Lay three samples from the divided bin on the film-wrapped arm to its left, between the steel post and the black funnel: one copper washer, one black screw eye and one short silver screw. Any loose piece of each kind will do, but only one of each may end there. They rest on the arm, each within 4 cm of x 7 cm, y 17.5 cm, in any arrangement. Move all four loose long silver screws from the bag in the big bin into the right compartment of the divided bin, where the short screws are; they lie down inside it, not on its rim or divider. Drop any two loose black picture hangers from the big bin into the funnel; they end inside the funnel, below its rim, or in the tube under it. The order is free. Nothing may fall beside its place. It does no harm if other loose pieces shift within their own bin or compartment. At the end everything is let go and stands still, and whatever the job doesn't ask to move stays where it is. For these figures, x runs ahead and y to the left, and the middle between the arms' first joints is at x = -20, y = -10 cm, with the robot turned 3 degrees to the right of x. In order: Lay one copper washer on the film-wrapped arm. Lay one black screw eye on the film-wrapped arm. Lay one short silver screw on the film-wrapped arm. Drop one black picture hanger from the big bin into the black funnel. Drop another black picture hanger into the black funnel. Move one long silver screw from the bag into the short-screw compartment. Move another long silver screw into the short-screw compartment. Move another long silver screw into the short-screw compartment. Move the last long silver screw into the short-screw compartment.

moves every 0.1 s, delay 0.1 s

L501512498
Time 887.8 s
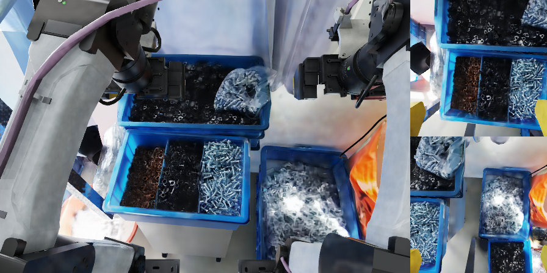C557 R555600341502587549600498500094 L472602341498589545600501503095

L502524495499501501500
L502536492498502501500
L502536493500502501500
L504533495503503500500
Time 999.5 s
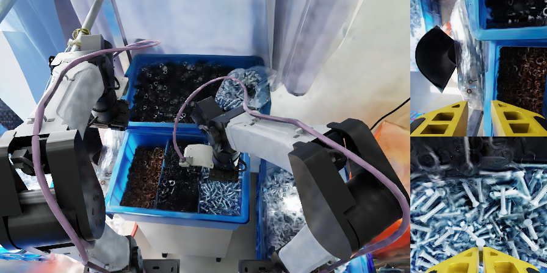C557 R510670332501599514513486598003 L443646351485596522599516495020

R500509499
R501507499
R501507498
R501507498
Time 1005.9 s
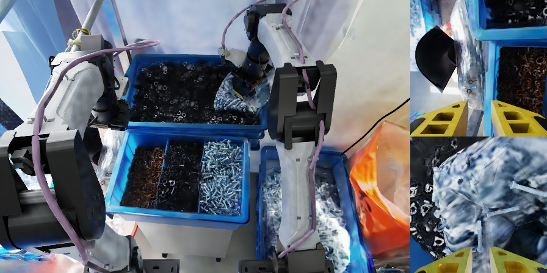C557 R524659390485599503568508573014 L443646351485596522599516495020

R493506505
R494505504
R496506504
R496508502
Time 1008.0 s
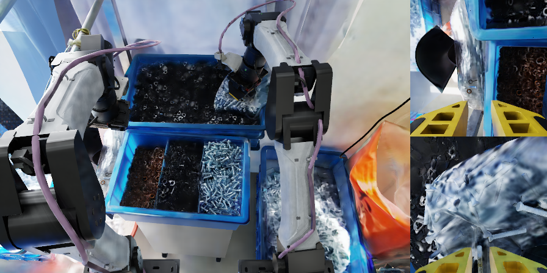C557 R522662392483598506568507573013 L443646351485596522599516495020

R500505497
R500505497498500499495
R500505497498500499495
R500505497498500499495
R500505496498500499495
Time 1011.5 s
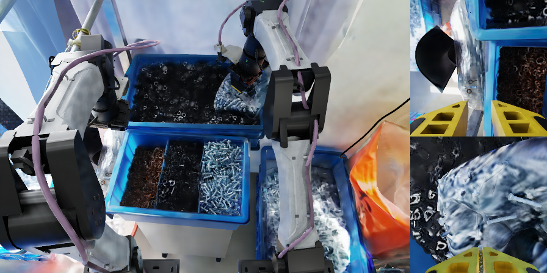C557 R522654391485599505567507574003 L443646351485596522599516495020

hold
R500504499
R500504499
R500503500
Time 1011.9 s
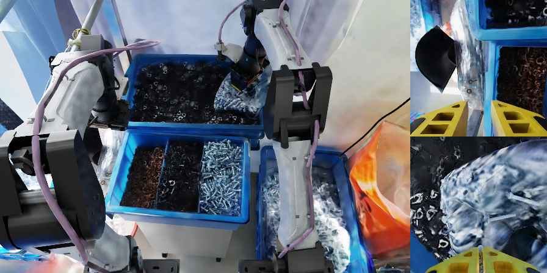C557 R522655391485599504567507574003 L443646351485596522599516495020

hold
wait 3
R497500490
R493499478
R490497465
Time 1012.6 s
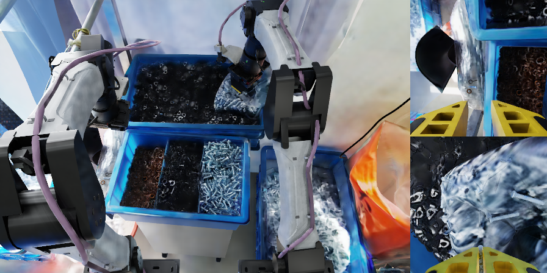C557 R523657388485599501567509573003 L443646351485596522599516495020

R487489464504501500500
R483487470507501500500
R483491471507501500500
R485498469505501500500
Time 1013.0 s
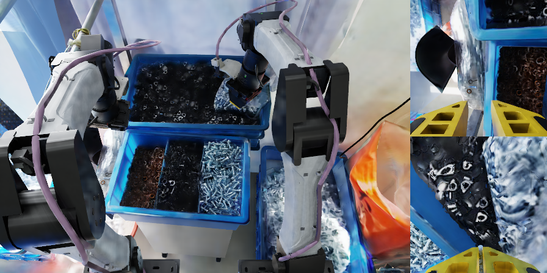C557 R519653373485599502567509574003 L443646351485596522599516495020

R487502465503501500500
R491501478503501500500
R490502478504502500500
R489504475504502500500
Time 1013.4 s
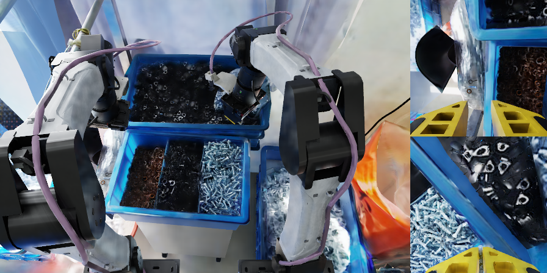C557 R516654361485599502567509574003 L443646351485596522599516495020

R487508463
R490504474503501499500
R491505477504502499500
R491509475504502499500
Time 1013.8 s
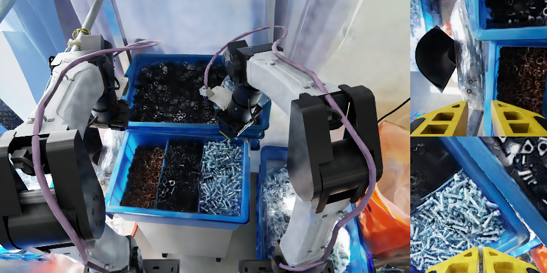C557 R513655350484599503567509574003 L443646351485596522599516495020

R490513464502502499500
R492509474
R493510477503502499500
R493514476504502499500
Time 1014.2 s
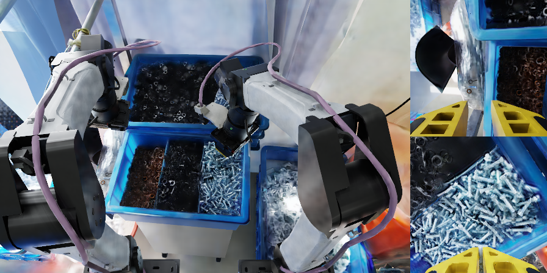C557 R511658341484599503567509574003 L443646351485596522599516495020

R492518468502502499500
R494512479502502499500
R496514491503503499500
R498518496504503499500
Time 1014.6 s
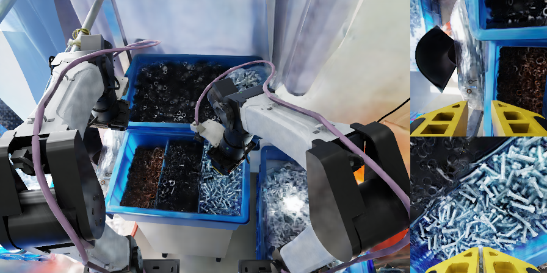C557 R509662331485599502567509574003 L443646351485596522599516495020

R500522493503502499500
R500519494503501499500
R499512499504501499500
R498510502504501499500
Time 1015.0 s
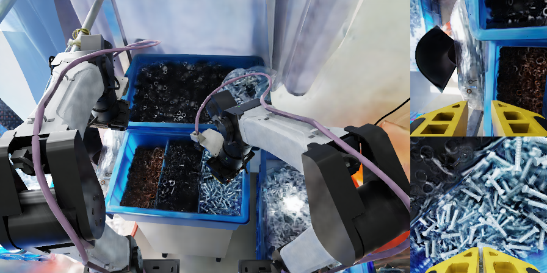C557 R509667328485599502567509573003 L443646351485596522599516495020

R499510501503501499500
R501512500
R501514499
R501514499
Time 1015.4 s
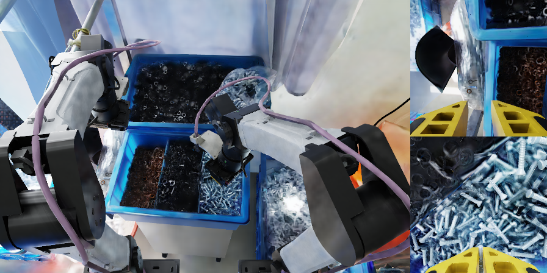C557 R509669329484599504568508573003 L443646351485596522599516495020

R501514499
R501512499
R501510499
R502509499
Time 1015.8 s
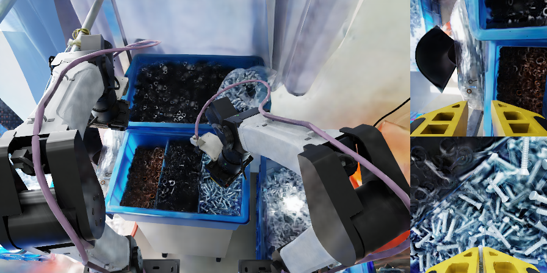C557 R508670329484599505568508573003 L443646351485596522599516495020

R502509498
R502509498
R502509498
R502508498
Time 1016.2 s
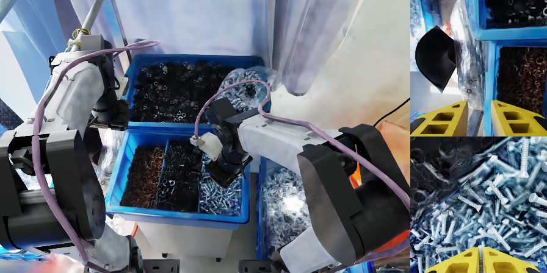C557 R508671329485599505568507573003 L443646351485596522599516495020

R502505499
R501502500
hold
hold
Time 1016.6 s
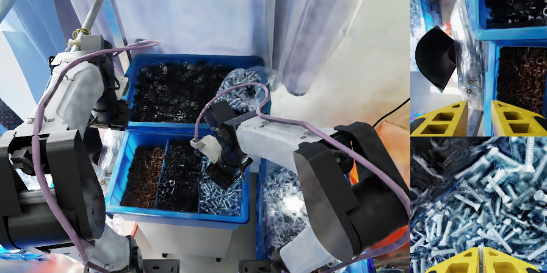C557 R509673329486599505568506573003 L443646351485596522599516495020

hold
hold
R500500499500500500514
R500500499500500500510
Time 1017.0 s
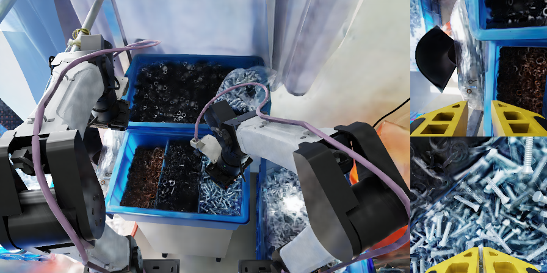C557 R509673329486599505568506573006 L443646351485596522599516495020

R500500499500500500505
hold
hold
hold
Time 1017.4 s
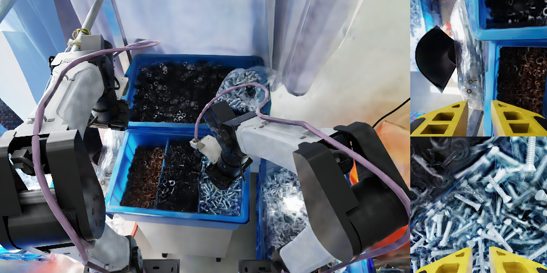C557 R509673328486599505568506573013 L443646351485596522599516495020

hold
R500490502
R500481504
R501467513
R502455523
R505457530501508501500
R510468529499515500500
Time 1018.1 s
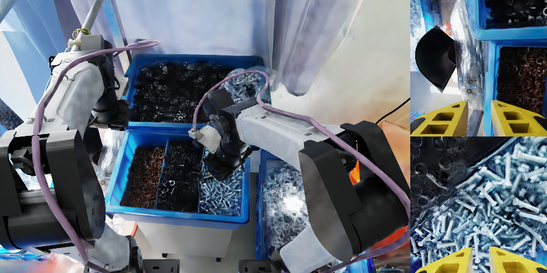C557 R508662335485599508570505572013 L443646351485596522599516495020

R514481529495519500500
R516487532494521499500
R513490526495517499500
R512488529497517500500
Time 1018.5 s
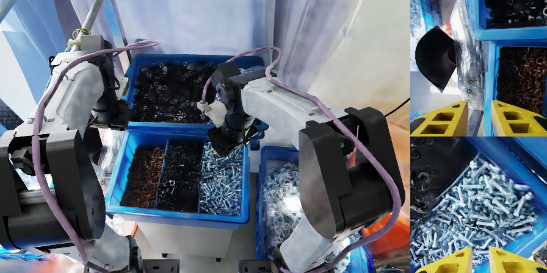C557 R511658346487599508582507557013 L443646351485596522599516495020

R513487531497519500500
R511489529497516500500
R513490532498517500500
R513491533497518500500
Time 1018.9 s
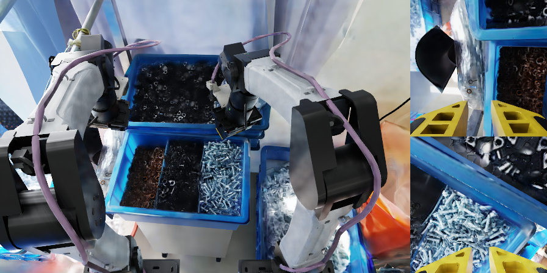C557 R514655355488599508590508543013 L443646351485596522599516495020

R512492532497516500500
R513494536498517500500
R514495535498516501500
R515496538499516501500
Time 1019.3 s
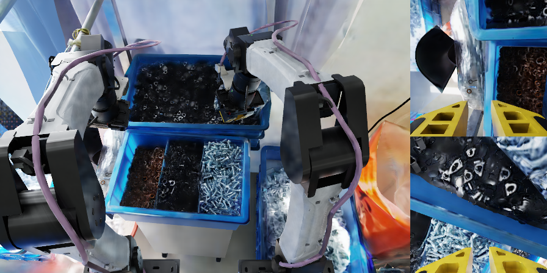C557 R516654369488599509596509526013 L443646351485596522599516495020

R516497541499517501500
R515498541499517501500
R514499540498516501500
R515501537498516500500
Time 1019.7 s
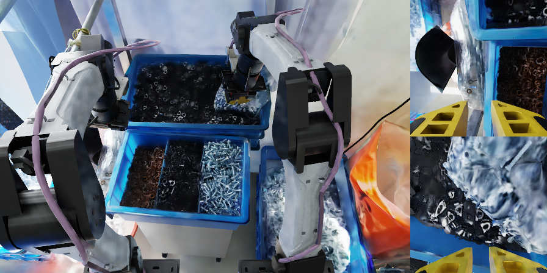C557 R519653384488599512599510511013 L443646351485596522599516495020

R515502533498515500500
R514502526497514500500
R513502520497512500500
R511505513496509500500
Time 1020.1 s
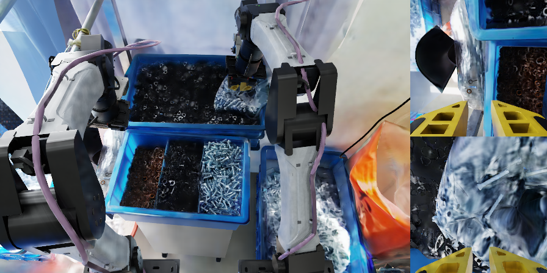C557 R522654394489598514599511499013 L443646351485596522599516495020

R509509508496506499500
R508511505495505499500
R507511504496504499500
R507509505497503499500
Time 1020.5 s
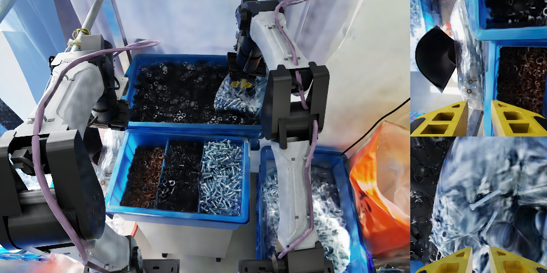C557 R522657396490599512599511495013 L443646351485596522599516495020

R508508504497503499500
R508507506498502499500
R508508505498502499500
R508506503498502499500
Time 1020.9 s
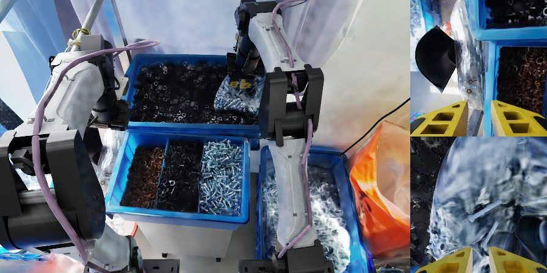C557 R522659398490599510599511494013 L443646351485596522599516495020

R508504501498502499500
R508502501
R508501501
R508502501
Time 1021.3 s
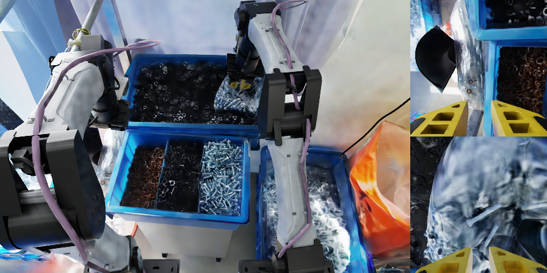C557 R522659398490599510599511494013 L443646351485596522599516495020

R507502501
R507502501
R504502500
hold
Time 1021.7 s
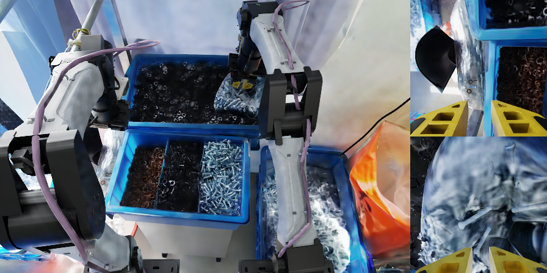C557 R524660398491599509599510492013 L443646351485596522599516495020

hold
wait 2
R500504499
R501507499
R500507500
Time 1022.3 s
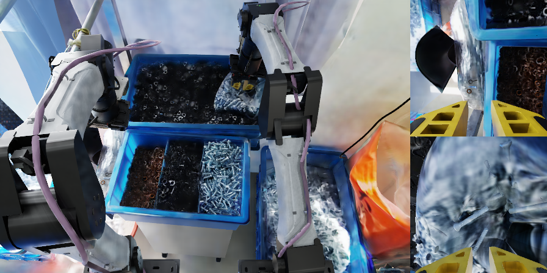C557 R524662397491599506599509492013 L443646351485596522599516495020

R499502504
R499499502
R500498500
R499500500
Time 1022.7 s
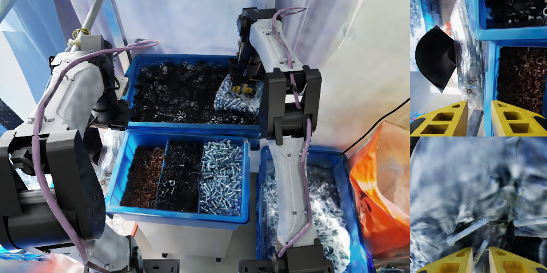C557 R524664398491599508599510492012 L443646351485596522599516495020

R499501499
R500503499
R500504499
R503505499
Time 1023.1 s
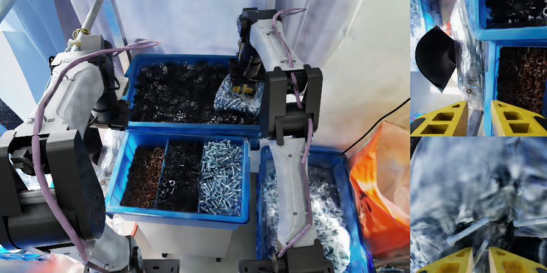C557 R524664398491599509599510492012 L443646351485596522599516495020

R505507499
R505507499
R505507499
R504507499
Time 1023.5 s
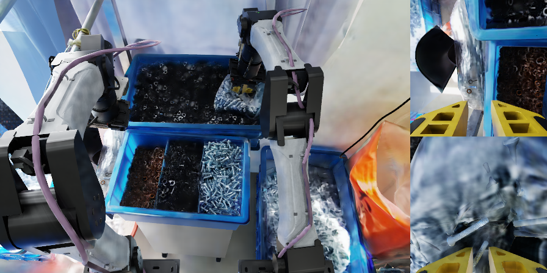C557 R524664398491599510599510492012 L443646351485596522599516495020

R504507499
R505507499
R504507499
R504506499
R504506499
R504506499
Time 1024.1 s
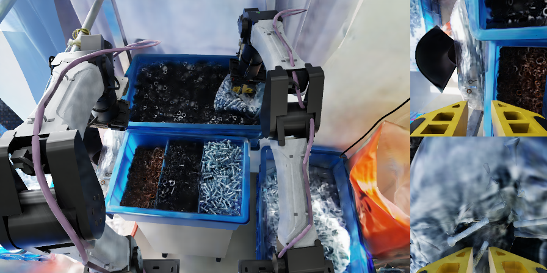C557 R524664398490599510599511492012 L443646351485596522599516495020

R504506499
R504506499
R504506499
R504506499
R504506499499500499495
R504507499499500499495
R503507499499500499495
R502507498498500498495
R502507498498500498495
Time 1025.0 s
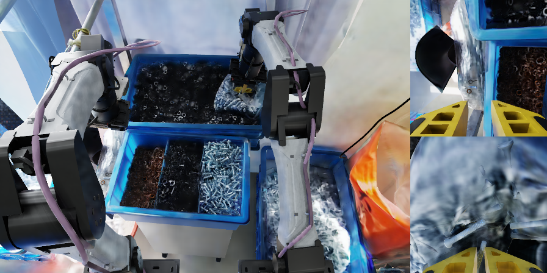C557 R525664399490599510599511492005 L443646351485596522599516495020

R502507498498499498495
R502507498498499498509
R502507498
R502507498
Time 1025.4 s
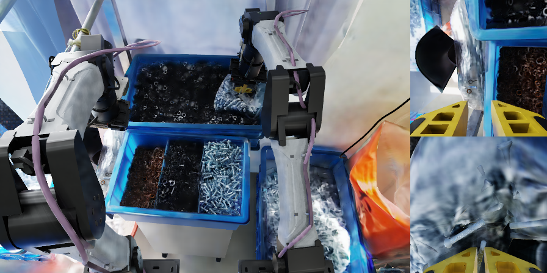C557 R525664399490599510599511492005 L443646351485596522599516495020

R502507498
R502507498
R502507498
R502507498
R502507498
R502507498
R502506498
R502506498
R502506498
R502506498
R502506498
R502507498
R502506498498506499500
R502506498497512500500
R502506498497517501500
R502505498496521501500
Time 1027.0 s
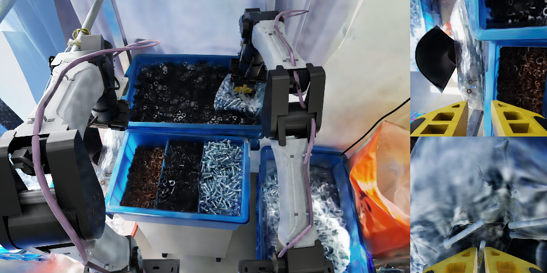C557 R525664399490599511598512486005 L443646351485596522599516495020

R502505498497517501500
R502505497497512500500
R501506497497510500500
R501506497497510500500
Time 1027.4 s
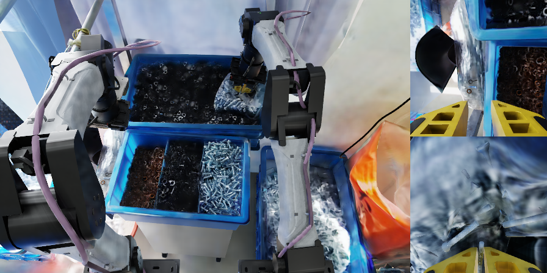C557 R525664399490599511597512480005 L443646351485596522599516495020

R502506497497510500500
R501506497497509500500
R501506497497509500500
R501506497497509500500
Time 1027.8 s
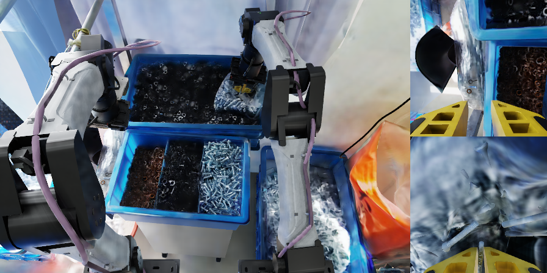C557 R525664399490599511597512479004 L443646351485596522599516495020

R501506497497509500500
R502506497497509500500
R501506497497509500500
R501506497497508500500
R502506497497508500500
R501506497497508500500
R501506497497508500500
R501506497497511500506
R501505497497513501500
R501505497497512501500
R502505497497511500500
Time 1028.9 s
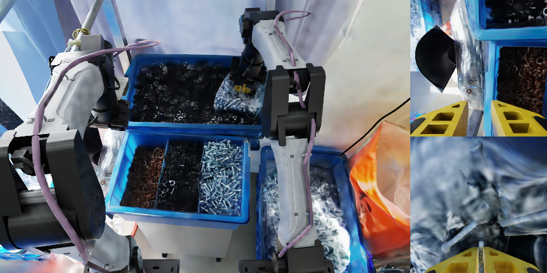C557 R525664399490599511596512476003 L443646351485596522599516495020

R501497499497510500500
R500490500497510500500
R501480499498509500500
R502471499501506500506
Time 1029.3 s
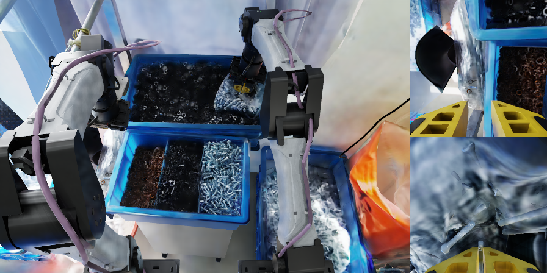C557 R525664399490599507595511471003 L443646351485596522599516495020

R502472499503505500500
R501472500504504500500
R501472500504504500500
R501472500504504500500
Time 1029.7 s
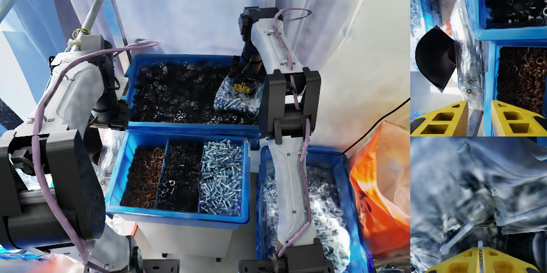C557 R525664399491599507595511470003 L443646351485596522599516495020

R501472501504503500500
R501472501504503500500
R501473500504502500500
R501473500505502500500
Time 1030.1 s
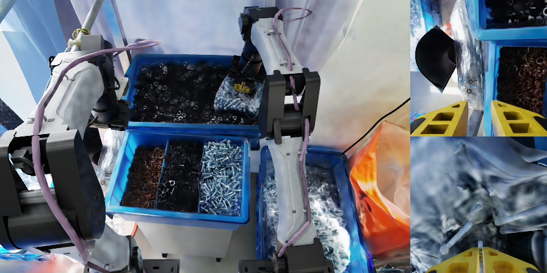C557 R526662398493600506594509468000 L443646351485596522599516495020

R499478501505501501506
R494486504505500503500
R492498503502499504500
R500500500500500500500
